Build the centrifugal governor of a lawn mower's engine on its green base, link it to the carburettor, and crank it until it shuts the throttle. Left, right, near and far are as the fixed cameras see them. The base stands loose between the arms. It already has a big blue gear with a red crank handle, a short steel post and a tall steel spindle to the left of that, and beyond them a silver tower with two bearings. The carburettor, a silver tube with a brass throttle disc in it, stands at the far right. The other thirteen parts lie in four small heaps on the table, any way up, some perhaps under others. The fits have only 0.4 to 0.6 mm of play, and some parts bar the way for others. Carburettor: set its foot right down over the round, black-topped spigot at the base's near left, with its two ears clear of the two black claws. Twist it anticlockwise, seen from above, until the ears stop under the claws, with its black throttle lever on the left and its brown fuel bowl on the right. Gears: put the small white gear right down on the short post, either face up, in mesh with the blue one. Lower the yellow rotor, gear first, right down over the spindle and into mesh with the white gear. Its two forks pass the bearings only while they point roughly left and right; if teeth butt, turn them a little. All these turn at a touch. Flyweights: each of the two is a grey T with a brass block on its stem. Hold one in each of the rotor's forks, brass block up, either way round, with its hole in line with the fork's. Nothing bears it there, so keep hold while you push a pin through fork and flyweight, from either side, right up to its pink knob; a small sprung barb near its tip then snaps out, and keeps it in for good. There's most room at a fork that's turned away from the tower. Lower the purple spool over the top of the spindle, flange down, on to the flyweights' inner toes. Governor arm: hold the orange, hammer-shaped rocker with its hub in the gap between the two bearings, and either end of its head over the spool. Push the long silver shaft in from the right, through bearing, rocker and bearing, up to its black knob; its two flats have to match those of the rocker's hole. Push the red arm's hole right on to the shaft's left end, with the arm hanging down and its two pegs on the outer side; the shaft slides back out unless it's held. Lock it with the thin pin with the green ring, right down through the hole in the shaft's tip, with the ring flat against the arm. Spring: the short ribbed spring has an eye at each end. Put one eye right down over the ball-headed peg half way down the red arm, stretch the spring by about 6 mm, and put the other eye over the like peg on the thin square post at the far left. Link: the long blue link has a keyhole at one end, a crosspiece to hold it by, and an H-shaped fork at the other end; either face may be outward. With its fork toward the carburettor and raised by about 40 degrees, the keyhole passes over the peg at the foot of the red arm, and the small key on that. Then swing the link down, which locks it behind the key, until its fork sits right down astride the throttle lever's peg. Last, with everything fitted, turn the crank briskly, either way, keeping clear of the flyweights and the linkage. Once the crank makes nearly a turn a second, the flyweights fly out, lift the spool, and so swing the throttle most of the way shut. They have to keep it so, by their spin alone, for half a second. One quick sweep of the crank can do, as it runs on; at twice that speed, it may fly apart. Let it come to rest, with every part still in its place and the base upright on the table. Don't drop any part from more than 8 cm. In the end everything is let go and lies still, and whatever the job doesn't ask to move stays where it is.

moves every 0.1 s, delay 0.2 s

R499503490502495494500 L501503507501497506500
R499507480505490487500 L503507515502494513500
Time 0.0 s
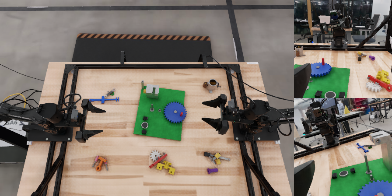C565 R562714334402503519519524595080 L458711323600497496495497400080

R504511462510480476500 L502511529502488525500
R509516450514472467500 L500515539501484535500
R519517447517468464500 L495515543497481539500
R526515450517467465500 L490516542494481539500
R535512456518467466500 L484515540490481538500
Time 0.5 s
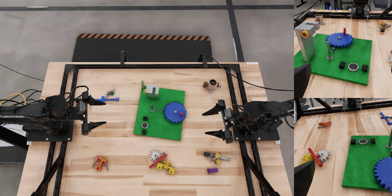C565 R564719318408538492495507600080 L458715336593535514514501401080

R541508461518467467500 L479514539487480537500
R545504469518468470500 L476510534484481533500
R546500474518469471500 L475508530483481531500
R534497484513478479500 L481505520487486522500
R522496491508486487500 L489502511491491513500
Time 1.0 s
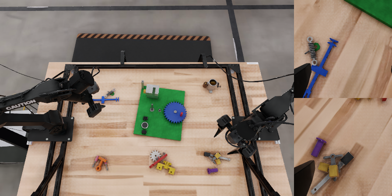C565 R582723298457586473442496581080 L449722355545586524546500411080

R509499497503494495500 L495502505495496506500
R503500499501498498500
hold
hold
hold
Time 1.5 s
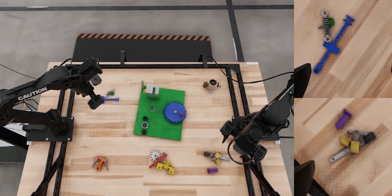C565 R590723294477594477428499569080 L444723359527595517556499417080

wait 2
R492500506500505500500 L504500489500506500500
R485500512500511500500 L509500479500511500500
R472500528500523500500 L514501459500521500500
R464501540500531500500 L516501444501529499500
R464501550500535501500 L511502435500533499500
R470501553500535500500 L505501435500533500500
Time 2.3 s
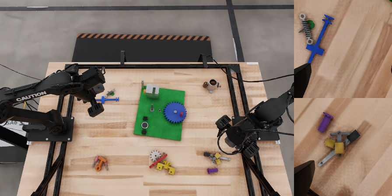C565 R582723302473595482445500583080 L449723348530595511537499407080

R478502557500534500500 L496501435500533500500
R483502559500533500500 L489501436500533499500
R491502561501532500500 L480501438500533499500
R497502562500532500500 L474501440500533499500
R506502562500531500500 L469501446500532499500
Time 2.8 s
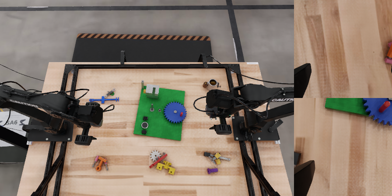C565 R571724327467595499496500600080 L449724318532594494485499401080

R512502561500531500500 L465502452500531500500
R519502558500530500500 L473501468500522500500
R523502556500530500500 L482500481500514500500
R529502551500528500500 L492500493500505500500
R531502546500526500500 L497500498
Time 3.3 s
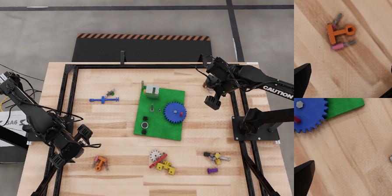C565 R576725360473595518553499585080 L434724292525594478436499424080

R524502532500519500500
R516502519500512500500
R507501508500505500500
R502500503
hold
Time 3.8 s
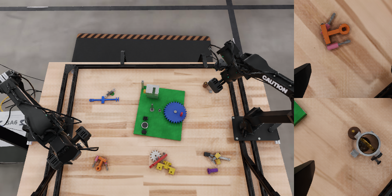C565 R588726376480595525577499563080 L433724291525594477433499425080

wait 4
L510494497500499500500
L519489493500496500500
L538481488499493500500
L553477485500490499500
L563479487500489499500
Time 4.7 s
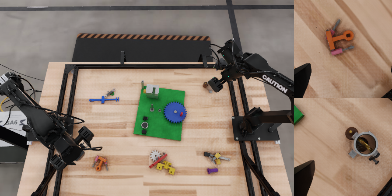C565 R588726377481595525578499562080 L438721289526594478437500423080

L564484488500490500500
L566490494499489500500
L567494498500489500500
L567500504500490500500
L567503507500490499500
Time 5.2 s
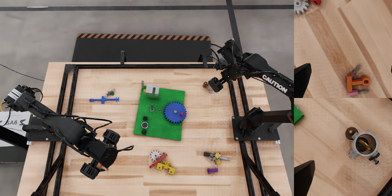C565 R588726377481595525578499562080 L470714284530594483452499412080

L562509511500491500500
L558512514500491500500
L540509512499494500500
L525507508500496500500
L511503503
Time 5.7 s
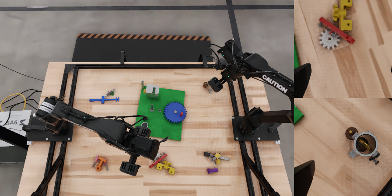C565 R588726377481595526578499562080 L500718289532594489468500405080

L504502501
L500501500
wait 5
L499498510500498500500
L497497521500496500500
L492493540500491500500
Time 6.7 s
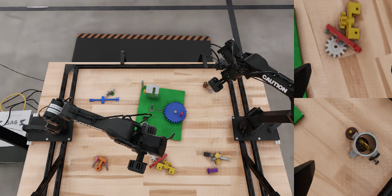C565 R588726377481595526578499562080 L504719291532594489470499405080

L488491553500487500500
L484491559500485500500
L480492559500485500500
L475494557500484500500
L472494556500484500500
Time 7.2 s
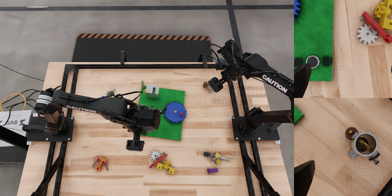C565 R588726377481595526578499562080 L500716311533594495486499401080

L467496552500484500500
L464497550500484500500
L459500547499483500500
L457502545500483500500
L453503540500482500500
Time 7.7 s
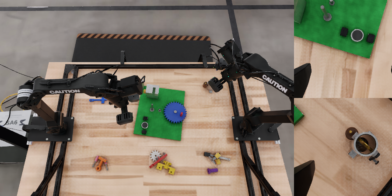C565 R588726377481595526578499562080 L483713340533594505517499401080

L450505537500482500500
L447508532500481500500
L446510528500480500500
L447512521500480500500
L448514517500481500500
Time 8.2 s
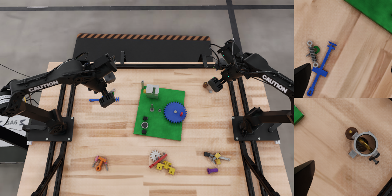C565 R588726377481595525578499562080 L458715359530594515547499412080

L462511510500487500500
L476508506500491500500
L490503502500496500500
L497501500
hold
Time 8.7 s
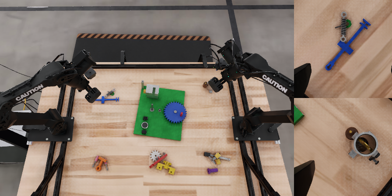C565 R588726377481595525578499562080 L439720365525594522567499426080

hold
hold
hold
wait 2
R500502502497508500488
R500504503495517501488
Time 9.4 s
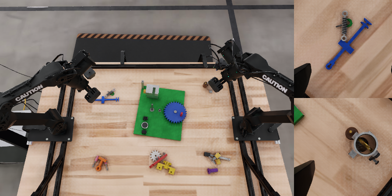C565 R588726377481595525578499562080 L439720365525594522567499426080

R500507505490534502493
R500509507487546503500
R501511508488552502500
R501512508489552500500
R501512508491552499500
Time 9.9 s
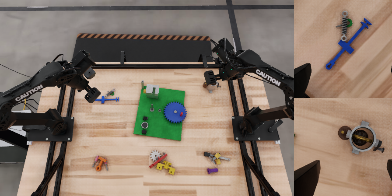C565 R588729379490598519599508515069 L439720365526594522567499426080

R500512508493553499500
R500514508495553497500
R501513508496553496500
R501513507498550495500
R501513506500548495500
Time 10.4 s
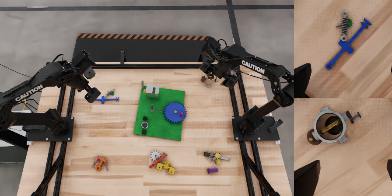C565 R588736383507599509572501430069 L439720365526594522567499426080

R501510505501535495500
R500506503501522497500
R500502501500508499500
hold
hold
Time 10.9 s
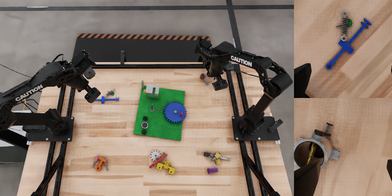C565 R589741386518598502518499402069 L439720365526594522567499426080

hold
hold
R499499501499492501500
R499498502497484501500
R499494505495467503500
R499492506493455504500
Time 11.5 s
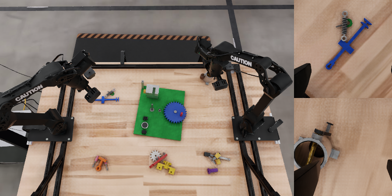C565 R588741386517599502524497403069 L439720365526594522567499426080

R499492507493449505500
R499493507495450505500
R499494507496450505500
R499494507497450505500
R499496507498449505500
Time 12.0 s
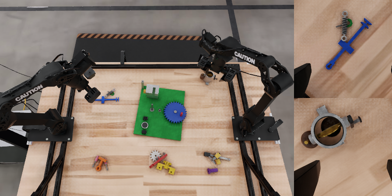C565 R588738389508600500585493448069 L439720365526594522567499426080

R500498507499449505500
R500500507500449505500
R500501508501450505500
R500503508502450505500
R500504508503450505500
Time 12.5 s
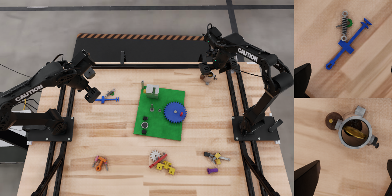C565 R588736392499600499597501525069 L439720365526594522567499426080

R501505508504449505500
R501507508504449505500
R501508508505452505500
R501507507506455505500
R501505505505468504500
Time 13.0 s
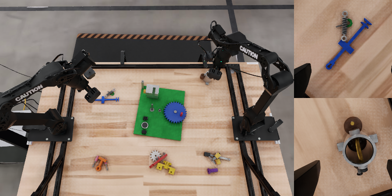C565 R589739397489599498533505594069 L439720365526594522567499426080

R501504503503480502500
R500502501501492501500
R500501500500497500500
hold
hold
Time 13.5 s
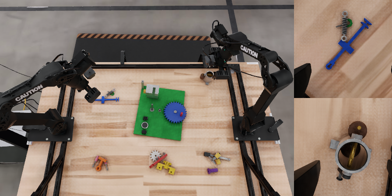C565 R589741399484599498492501600069 L439720365526594522567499426080

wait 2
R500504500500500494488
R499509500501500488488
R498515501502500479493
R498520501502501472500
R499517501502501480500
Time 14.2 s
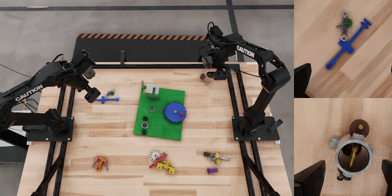C565 R589742399492600498492501600058 L439720365526594522567499426080

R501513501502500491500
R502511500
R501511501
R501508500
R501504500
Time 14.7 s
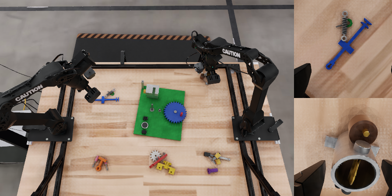C565 R588750399518598501493501600057 L439720365526594522567499426080

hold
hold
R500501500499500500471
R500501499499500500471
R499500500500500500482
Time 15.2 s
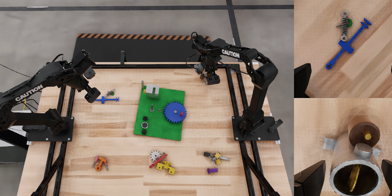C565 R589752399518598501493501600052 L439720365526594522567499426080

R500500500500500500485
R501500500500500500485
R500500500500500500485
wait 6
R500491500
R500483500
R500481500
R500483500
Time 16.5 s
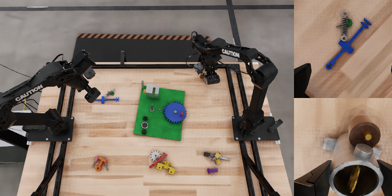C565 R589750400518598501493501600044 L439720365526594522567499426080

R500490500
R500496500
hold
hold
hold
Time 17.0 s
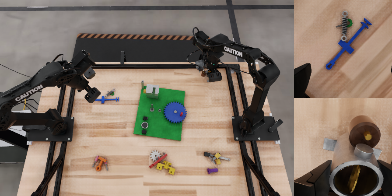C565 R589745399519598500493501600044 L439720365526594522567499426080

R490495497501494500490 L506502497504503499500
R481489494501489501490 L512505493508506497500
R465479486501477502490 L522508483514511493500
R454473479501469503490 L530509476518513489500
R450469473502465503490 L531508468517514484500
R452470469502465503490 L529505465515514481500
R455471466502464502490 L524504460512513479500
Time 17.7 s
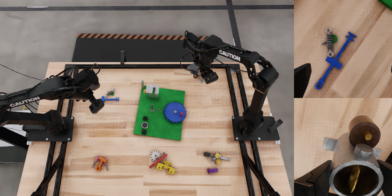C565 R573736393514599508460499592044 L448723357541584535555509417080

R456472463502464502490 L520502457509513477500
R457474459502463502490 L513502456503512477500
R458475457502462502490 L508501458500511477500
R458479456502461501490 L504500470499508484500
R458483454502461501490 L501500481498505490500
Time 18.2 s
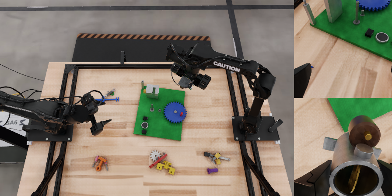C565 R550722375502599516414494550044 L459725337576556533537505407080

R457492454502460500490 L500500492499502496500
R455498454502459499490 L499501497
R454508457503461498490
R453516460503462498490
R454527466503465497490
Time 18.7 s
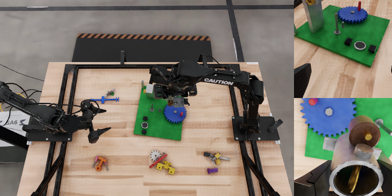C565 R528717352491598516402493482044 L459725330584546527531499405080

R455534470502468497490
R459541473502471497490
R462544474503472497490
R472541481502479497490
R481536487501486498490
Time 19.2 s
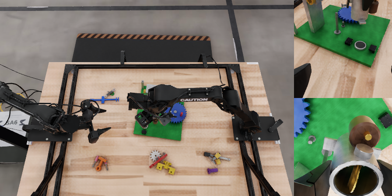C565 R506734336488598512427499432044 L459725330584546528531499405080

R491522494501493499490
R497512498
R500504500
hold
hold
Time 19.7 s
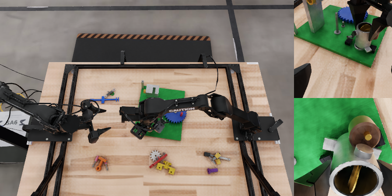C565 R499747331488599512441503419044 L459725330584546528531499405080

hold
R499501503500502501490
R499502504500502502490
R499501504
R499500502
R499498500
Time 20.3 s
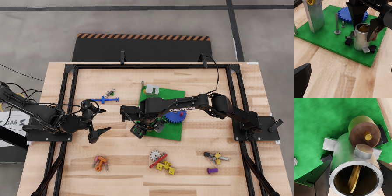C565 R499748332487598512439502421044 L459725330584546528531499405080

R499501500
R499503500
R499505500
R499503500
R500504500
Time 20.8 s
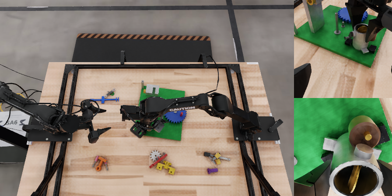C565 R499748333486598512439501421044 L459725330584546528531499405080

R500505500
R499505501
R499503501
R500502501
hold
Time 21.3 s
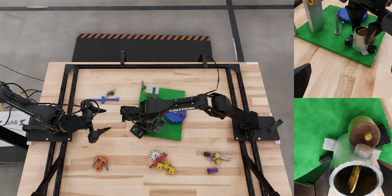C565 R499750333486598512439501421044 L459725330584546528532499405080

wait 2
R500502500
hold
R500501499500493500490
R500499499500486500490
R500500500501482500490
R500501501501481500490
R500501499500481500490
R500500500500481500490
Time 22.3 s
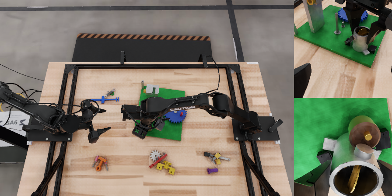C565 R498750332484598509455501411044 L459725330584546528532499405080

R501500499501481500490
R500501500501482500490
R500501499500482500490
R500500500500489500490
R500500499500496500490
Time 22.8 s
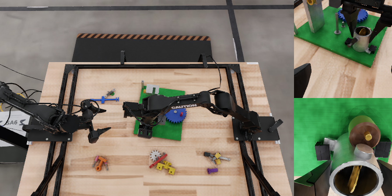C565 R498750332482598504486501401044 L459725330584546528532499405080

hold
hold
hold
R500501500500506500490
R500501501500512500490
R500501501500503500490
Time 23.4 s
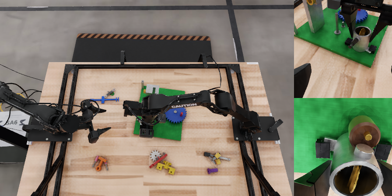C565 R498750332482598502493501400044 L459725330584546528532499405080

R500500499500491500490
R500501498501489500490
R500501499501495500490
hold
hold
